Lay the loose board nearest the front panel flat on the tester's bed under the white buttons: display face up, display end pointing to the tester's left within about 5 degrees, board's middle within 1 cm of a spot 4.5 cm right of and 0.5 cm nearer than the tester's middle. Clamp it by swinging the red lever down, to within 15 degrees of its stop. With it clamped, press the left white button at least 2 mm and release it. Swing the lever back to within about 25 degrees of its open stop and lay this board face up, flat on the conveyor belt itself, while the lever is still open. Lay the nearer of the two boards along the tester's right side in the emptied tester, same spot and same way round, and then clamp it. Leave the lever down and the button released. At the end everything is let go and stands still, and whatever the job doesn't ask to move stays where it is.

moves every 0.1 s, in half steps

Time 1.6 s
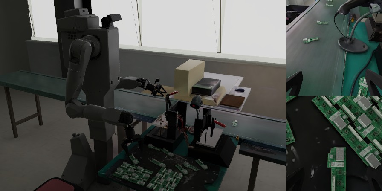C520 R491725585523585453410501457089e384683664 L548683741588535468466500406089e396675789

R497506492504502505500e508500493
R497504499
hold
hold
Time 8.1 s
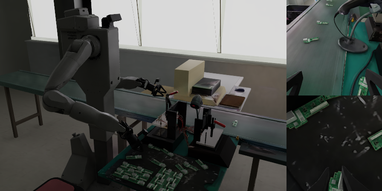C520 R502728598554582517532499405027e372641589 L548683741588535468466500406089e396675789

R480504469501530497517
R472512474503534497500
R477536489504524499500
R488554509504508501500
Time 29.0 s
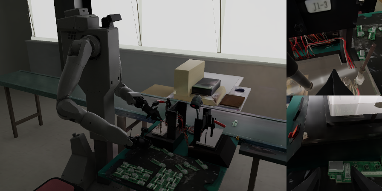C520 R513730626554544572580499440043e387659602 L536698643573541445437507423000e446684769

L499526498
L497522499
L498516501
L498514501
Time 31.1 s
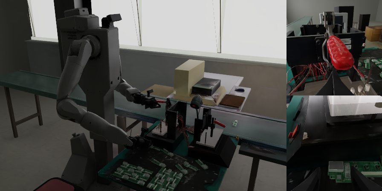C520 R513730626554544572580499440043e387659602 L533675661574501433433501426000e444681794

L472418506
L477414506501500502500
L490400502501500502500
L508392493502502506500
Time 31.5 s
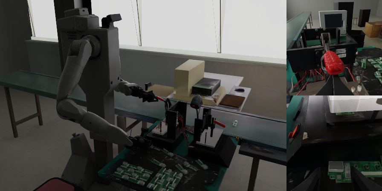C520 R513730626554544572580499440043e387659602 L529665662574509433433502426000e442682793

L524386483505500507500
L543382472505500507500
L558380466502500506500
L573396465505498507500
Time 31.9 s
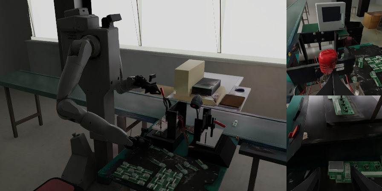C520 R513730626554544572580499440043e387659602 L534650656571522433431500428000e450683781

L578418463507496508500e569492396
L584446461510494509500
L586466461510496509500
L573488467509496507500
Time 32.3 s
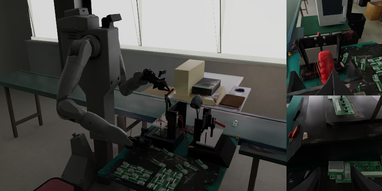C520 R513730626554544572580499440043e387659602 L549643648569533436432500427000e462680764

L561502474507496508500
L538510482506498506500e544484486
L526512489506500504500e542486504
L502496506
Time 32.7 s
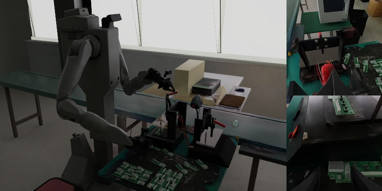C520 R513730626554544572580499440043e387659602 L555643645568538437432500426000e469678759

L485490518
L446498534503502503500
L418504544505506507500e496508572
L403528550507510508500e502504601
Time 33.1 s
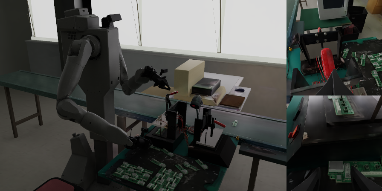C520 R513730626554544572580499440043e387659602 L545643650565541436431499428000e467679766

L403542554510512505500e500502613
L421556558509506501514
L427578545506506504508
L446602528504504505513
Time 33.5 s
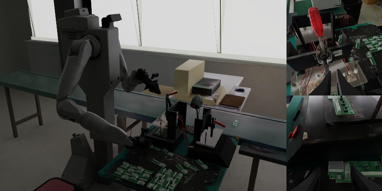C520 R513730626554544572580499440043e387659602 L530654659561546435427500432009e464679784

L464612519501498504506e482494579
L484614514502494499514e491490565
L494618513502494499511
L500612513501492497516
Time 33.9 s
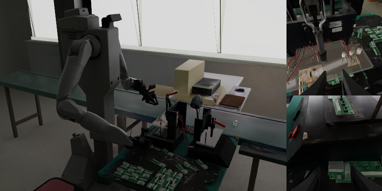C520 R513730626554544572580499440043e387659602 L527676661563546438430501429024e461679795

L492616507500494500512
L485616501501494502512
L493610505500492500507
L499598503499490498505
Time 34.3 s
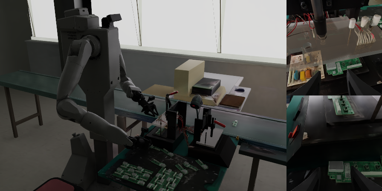C520 R513730626554544572580499440043e387659602 L527698662567545441433501425037e455679797

L498592501499488498500e456512480
L495576498500490500500e457512475
L489566493498492501500
L494542496498494501500
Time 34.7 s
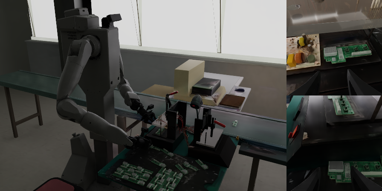C520 R513730626554544572580499440043e387659602 L526713662570545445438501422038e449681793

L499526498
L499510498
hold
hold
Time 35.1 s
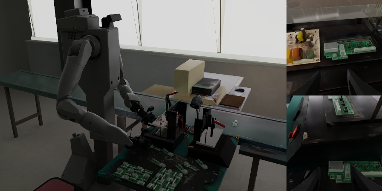C520 R513730626554544572580499440043e387659602 L526715662571545446439501421038e449681792

L499496498
L499496498
L499496498
hold
L514496491497494499500
L531496480498490501500
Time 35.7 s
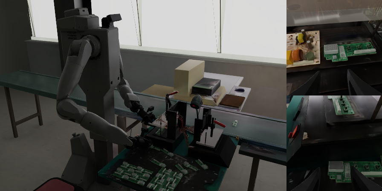C520 R513730626554544572580499440043e387659602 L527715661572545447441501420038e449682790

R507506508 L544494469500486500500
R512514517500498500500 L555488463500486500500
R513522519 L552492466500488500500
R511524517 L545502471500490500500e497504439
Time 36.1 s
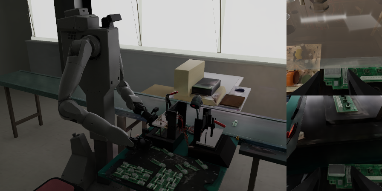C520 R515733628553544572581499441043e389660604 L535714656576544453447501415038e450683780

R507522508 L524514483500494500500e488504460
R503518503 L506522494
R502508499500498500471 L488520496499500503476
R502502499500498500471 L493516505501500502476
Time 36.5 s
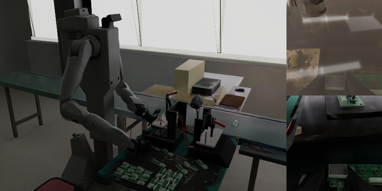C520 R515736630553543573581499442029e391662605 L539716653578543455450500413026e449683775

R501502497498500501483 L497508503501500502486
R499502498498500501489 L499504503503500501491
R500502500500500500489 L499504503501500502491
R500504500500500500489 L499504503501500502491
L496504501
L496504501
L498504501
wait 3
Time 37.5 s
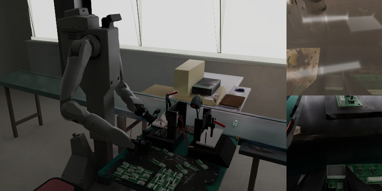C520 R515736630553543573582499442026e391662605 L539716653578544455450500413024e448683775

hold
R495488493498506501490 L489492506
R493474488498510501490 L479482512
R483458487500520500490 L453482530
R474446488502524499490 L434484541
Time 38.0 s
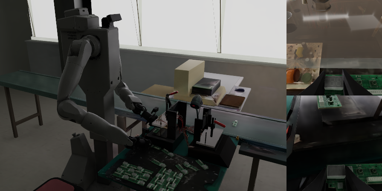C520 R515731628560545566575499433026e385660604 L533714657578545456450500413024e444683779

R467446497502528499490 L430488559e428498560
R461456510503530501490 L440492577501498497490e423494568
R459462523504532501490 L485492601499494498490
R459466528504530501490 L525492612499492498490
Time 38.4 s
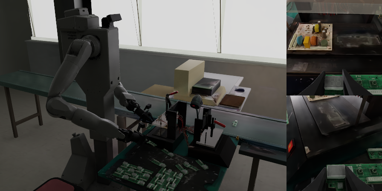C520 R510723627574545550557498418026e370655603 L523714671577546456451499413024e433682792

R463468533504530501490 L558488619501492496490
R467466533503532501490 L564480617500490494490e491482569
R476468534504532501490 L550482609499492496490e483480566
R483470540504532499490 L540492611499492498490
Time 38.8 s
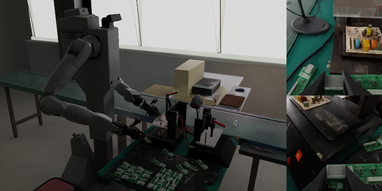C520 R506718631584546530535497406026e358655609 L536712695581545462458500409024e432678806

R494476547506532498490 L535496602499496498490
R499476551506532498490 L546496615501494496490
R513482553506532498490 L552502620501492496490
R522484554504532499490 L544510612501494496490e488472555
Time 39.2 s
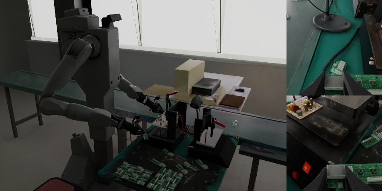C520 R506716638589546509511498401026e354661621 L544713717582545466461500408024e432673819

R527486558503534497490 L537522608501494497490e483474548
R531486563505534496490 L536530610499492498490
R538486563507532495490 L532534607499494498490
R541486560505532496490 L537532614503494497490
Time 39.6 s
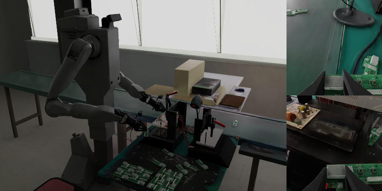C520 R511716648588545488488497401026e357671640 L551719738584545469466499406024e430668828

R542488553505530496490 L541528615503494497490
R541490549505526496490 L540528611501494497490
R538496541504522499490 L537528608501494497490e494484524
R536496536503520497490 L535528604501494497490e493488517
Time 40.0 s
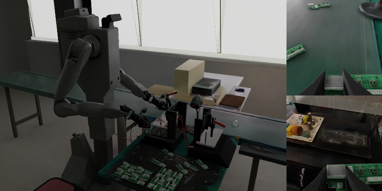C520 R518715657585545472470499405026e364677657 L559725761585545473470500405024e430663835

R532494529503516497490 L532524588501494497490
R527496527503514497490 L525520570
R523496522503510497490 L520510550499498496490
R521496518502508499490 L522502543
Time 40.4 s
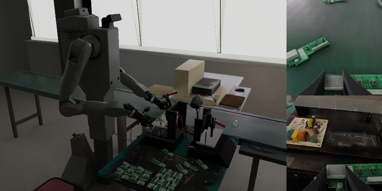C520 R522716662583544466462499407026e369680666 L562730772585546475472500404024e430661837

R517494511502506499490 L514498521
R513492506501506497490 L508494504
R508494504 L506492498
R503496501 L507490495
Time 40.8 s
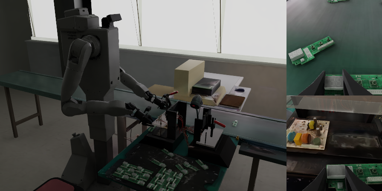C520 R523716663581544462459499409026e372681670 L563731775586545476473500404024e430661838

R502496499 L507490495
R501494497 L506492498
R501494497 L504496499
L502496499
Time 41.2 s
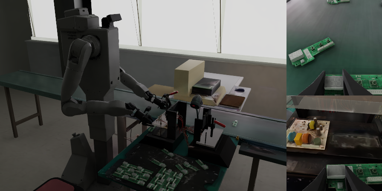C520 R523716663581544462459499409026e372681670 L563731775586545475473500404024e430661838

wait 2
L502512499
L500526500
L503530501
L499528498
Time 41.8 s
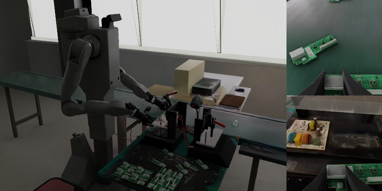C520 R524716663582544462459499409026e372681670 L564734776586544476472501404024e431662837

R516500492500504500490 L500516494501500502514
R532502482500508500490 L501504497500498500513
R547496472500510500490 L503498497500500500510
R551494471500512500490
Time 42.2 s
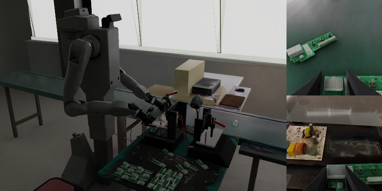C520 R529715660580544458454499411026e377682671 L564735776586544476473501404035e431662836

R546494475500512500490 L497484499
R542498481500510500490 L496466501
R534500483500508500490 L489438483
R530502483500506500490 L486426473
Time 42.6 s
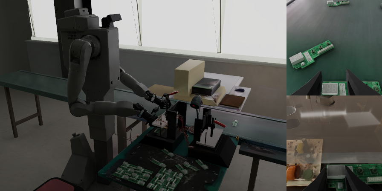C520 R536715656577543453449498414026e386683674 L563727774587544476473501404035e430661838

R521506486e525502521 L482416445
R514510491500504500490e516500522 L483412430e486506490
R506510500 L484412425e487514481
R502510506 L486410426
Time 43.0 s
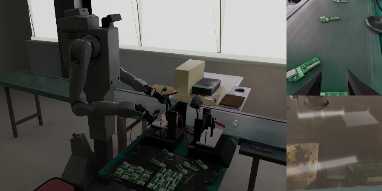C520 R539717654576544452447499415026e389684677 L561709762586544476473502404035e429661837

R501504502501500502514 L485414423
R500502500500500500509 L489410421
R501500502500500500507 L490406419
L489408417
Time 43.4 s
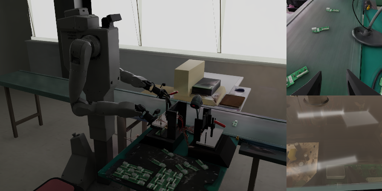C520 R539717654576544451447499415035e389684677 L558693748586545477473502404035e430665833

R493494505 L488412413497504499500
R486484509 L487416411497506499500
R466486523502492499500 L486418409497506497500e519538436
R448488534502484499500 L485420405495506498500e521540429
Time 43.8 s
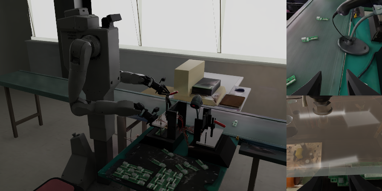C520 R536714657578543454449501414035e385683677 L555678731586544474470502405035e435671823

R442500534501482502500 L483426400495508498500
R443506518499486503500 L482430398495512498500
R460504512499490503500 L486430403497512497505
R472502512500492500500 L486432403498510494505
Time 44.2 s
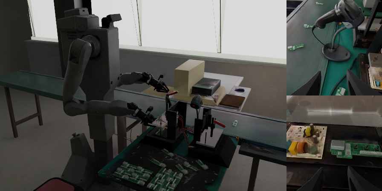C520 R526715661581544461457499410035e375681673 L551666712584543467463501407037e441677810

R488498509 L484432397496510495505
R495498504 L482434396497512497500
L483430400497512497500
L485428399496512495500e532518401
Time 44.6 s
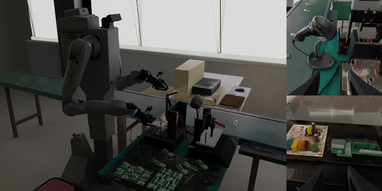C520 R526714661582544462458499409035e373681672 L547655692582541460456501410040e448681794

L484430402497510497500e529514398
L482434398497510497500
L485442393497512499505
L492446396497510497505
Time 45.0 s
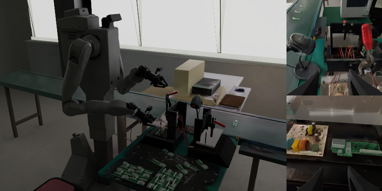C520 R526714662582544462458500409035e373681672 L544643673580539453449501414043e454682776

L506462400
L513482402e517492398
L522498420500498500500e507492414
L518504432501496502500
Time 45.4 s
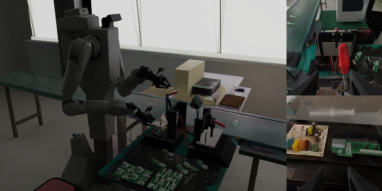C520 R526714662582544462458500409035e373681672 L547640656580538453449501414044e458681759

L510506450
L513502470
L506498487
L502498495
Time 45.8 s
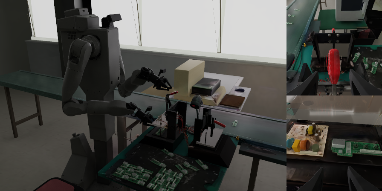C520 R526714662582544462458500409035e373681672 L548641651580538454449501414044e459680754

hold
hold
R487492492 L516506490
R473486484 L531514480
R448474461498498501506 L546518473500500500492
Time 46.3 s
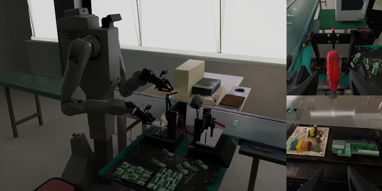C520 R523711662583543464459501409035e369680670 L552644648580539454449501414043e462679753

R426470437499498503506 L549516470499500498492
R421466416497494503518 L541512477500500500493
R426468414499492503516 L531508485
R437472419499490503523 L514502493500500500481
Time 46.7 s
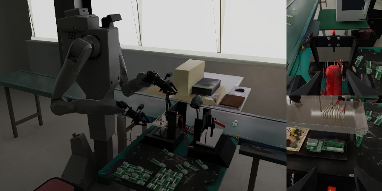C520 R510704646584544467463501407056e356674660 L559646645580538454450502414031e466678751

R442472421496492501515 L504498494497500499482
R453480440498492501517 L499500496498500501491
R458484449499494503510 L499500498498500501495
R471490466499496503509 L485488505497500497495e502502516
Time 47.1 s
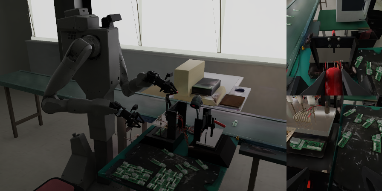C520 R501700634585544470467499405076e346668649 L559646644580538454450501413022e467678752

R480490473498496501505 L471478513495500491495e495506527
R491496486 L448468527490500484505
R496500495 L433468537487502481500
L423486545487502481500
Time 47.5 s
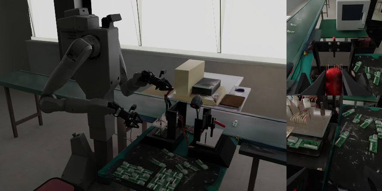C520 R499699633585544472469499405080e344666647 L550641649584526452450501413022e463680760

L422502543489502483500e430522570
L424526542489500483500e418520572
L428546543490498484500
L438564533490502484500
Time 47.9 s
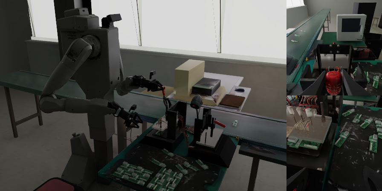C520 R499699633585544472469499405080e344666647 L537643657587509451451500413022e450683774

L449578529492502484500e434504577
L465590521494502489500e434502553
L474610516499498498500
L491606503
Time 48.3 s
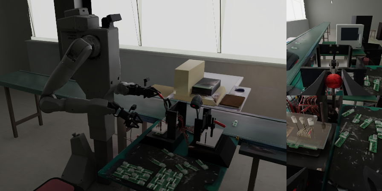C520 R499699632585544472469499405080e344666647 L531655661587495451451500413022e441683783

L503602497506502506500
L507578491505504509500e482502498
L505552490505504507500e482502492
L501528496501502504521
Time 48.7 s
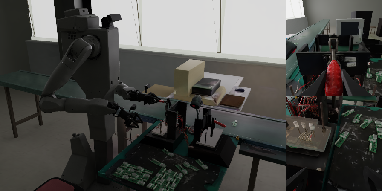C520 R499699632585544472469499405080e344666647 L532666660586498450450501414025e439683785

L499520496501500504521
L500512500501500504515
L498504501
L498504501
